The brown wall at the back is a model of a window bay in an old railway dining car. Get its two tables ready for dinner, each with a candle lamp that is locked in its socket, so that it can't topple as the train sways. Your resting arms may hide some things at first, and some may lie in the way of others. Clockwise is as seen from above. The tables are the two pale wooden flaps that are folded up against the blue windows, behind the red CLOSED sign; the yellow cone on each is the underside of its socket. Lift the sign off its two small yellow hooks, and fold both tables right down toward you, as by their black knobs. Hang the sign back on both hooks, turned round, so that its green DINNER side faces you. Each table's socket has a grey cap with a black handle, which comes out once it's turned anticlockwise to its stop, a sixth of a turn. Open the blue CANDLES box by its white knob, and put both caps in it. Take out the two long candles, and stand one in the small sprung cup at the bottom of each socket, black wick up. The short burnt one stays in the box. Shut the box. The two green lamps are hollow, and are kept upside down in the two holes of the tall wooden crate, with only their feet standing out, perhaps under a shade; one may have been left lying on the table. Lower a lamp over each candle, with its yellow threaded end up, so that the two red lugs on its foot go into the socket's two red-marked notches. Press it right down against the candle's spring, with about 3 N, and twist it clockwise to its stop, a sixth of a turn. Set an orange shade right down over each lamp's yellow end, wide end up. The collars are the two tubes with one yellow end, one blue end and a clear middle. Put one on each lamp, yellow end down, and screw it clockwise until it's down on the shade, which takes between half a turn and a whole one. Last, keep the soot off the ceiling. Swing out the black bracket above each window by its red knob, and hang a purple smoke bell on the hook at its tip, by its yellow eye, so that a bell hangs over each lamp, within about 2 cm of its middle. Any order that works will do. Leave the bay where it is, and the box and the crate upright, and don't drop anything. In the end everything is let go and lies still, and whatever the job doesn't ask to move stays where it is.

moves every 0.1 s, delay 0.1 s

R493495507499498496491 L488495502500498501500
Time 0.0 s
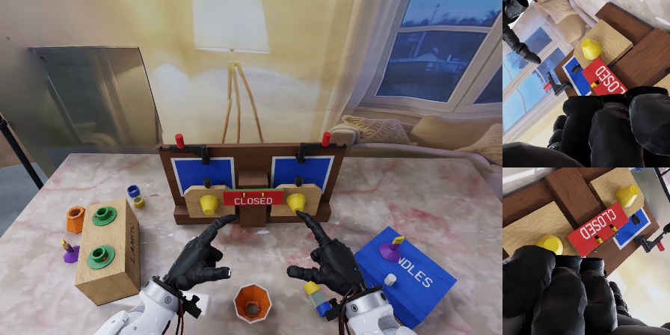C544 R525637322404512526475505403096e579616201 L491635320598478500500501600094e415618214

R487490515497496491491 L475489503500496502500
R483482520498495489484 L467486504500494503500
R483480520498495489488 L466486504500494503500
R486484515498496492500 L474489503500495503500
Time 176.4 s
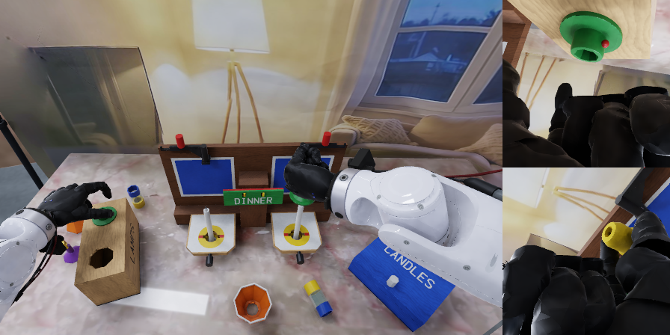C544 R530599350531552580593501464018e613577253 L410636353580550534461501592044e394606225

R503503500
hold
hold
hold
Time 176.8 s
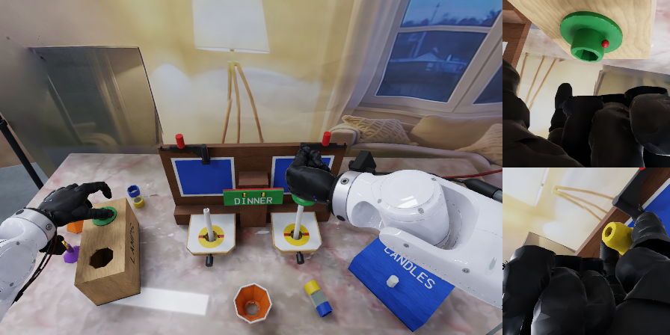C544 R531600350531551580593499464018e613577253 L410636353580550534461501592044e394606225

R501504503500503500490
R500508506499505501490
R498512505499503501490
R498515502
R499517501
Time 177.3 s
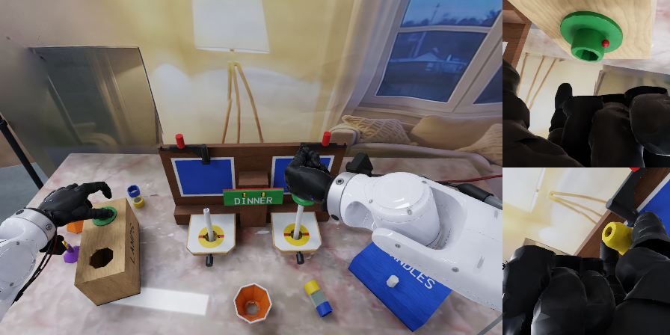C544 R531603352534551579592500460018e612579254 L410635353580550534461501592044e394606225

R499518500
R500522498
R500526497
R500533495
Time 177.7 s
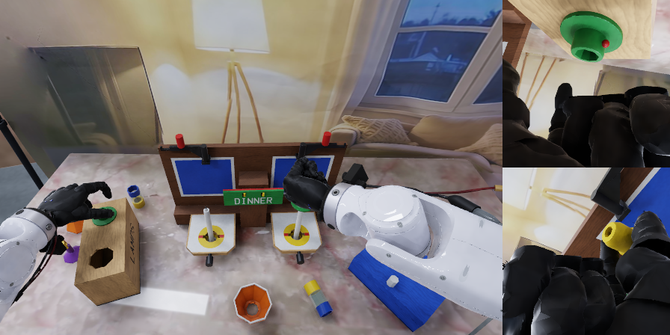C544 R531610352534551579592500460018e611581253 L410635353580550534461501592044e394606225

R500536494
R500540494
R500539496
R500528497
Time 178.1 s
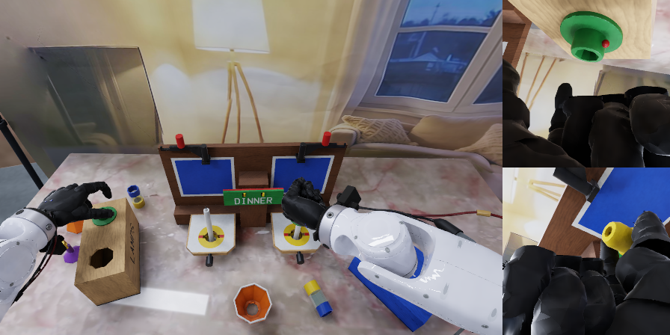C544 R532623351534550579592500460018e611584252 L410635353580550534461501592044e394606225

R500522498
R500519500
R500515499
R499513499
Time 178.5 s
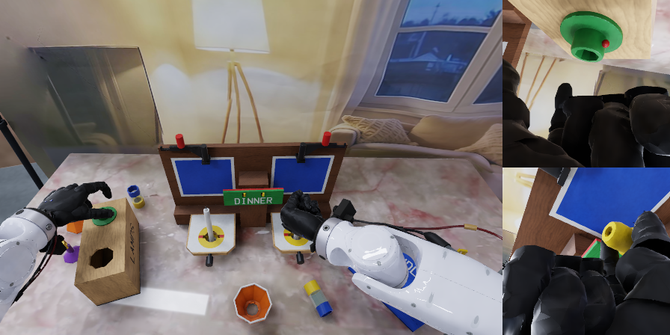C544 R532632351534551579592500460018e609587252 L410635353580550534461501592044e394606225

R499513500
R500513499
R500510499
R499508499
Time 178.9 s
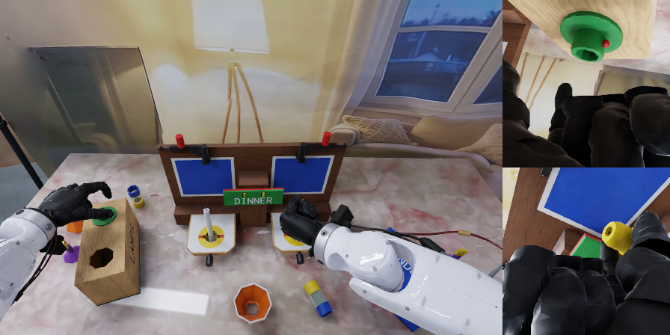C544 R532636351534551579592500460018e608588252 L410635353580550534461501592044e394606225

R499508499
R500508500
R500509500
R500508499
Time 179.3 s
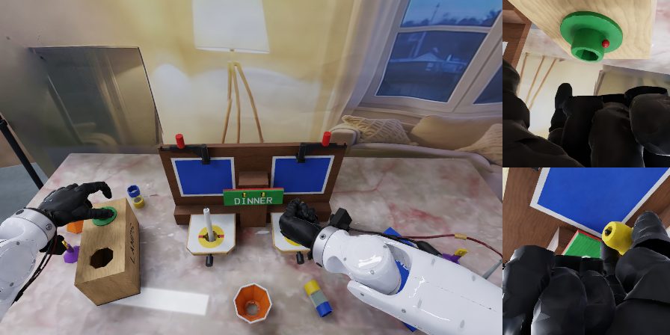C544 R532639351534551579592500460018e608589252 L410635353580550534461501592044e394606225

R500505499
R500504499
R500503499
R500503499
R500503499
R500503499
R500503499
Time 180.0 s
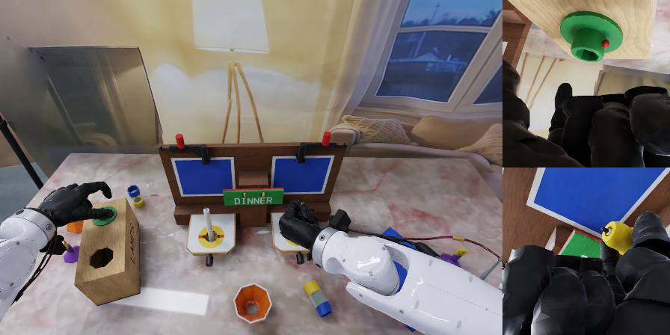C544 R532640351534551579592500460018e607590252 L410635353580550534461501592044e394606225

R500502499
hold
hold
R500503499499502500490
R500506499499503500490
